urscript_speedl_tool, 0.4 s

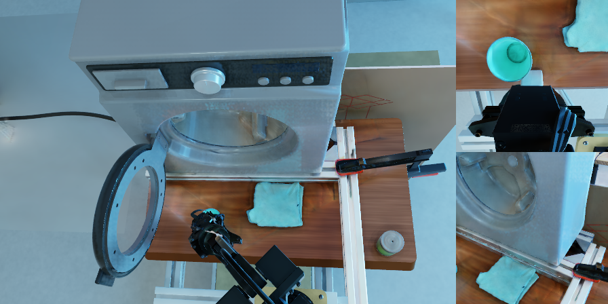R -140 879 155, 0 100 0, 100 0 -8, 27. Camera 938, -13 92 38, 99 14 0

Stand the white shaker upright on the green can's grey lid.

speedl(in_tool([0.025, 0.142, -0.148, 0.04, 0.02, 0.69]), a=5)
rq_move(192)
